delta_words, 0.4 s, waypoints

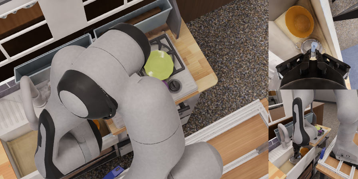R -248 1476 284, -24 97 -3, -3 -4 -100, 16. Camera 1433, 0 96 29, 100 0 0

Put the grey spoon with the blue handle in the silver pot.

R left 7 down 21 away 6 tipaway 1 tipleft 1 close 16
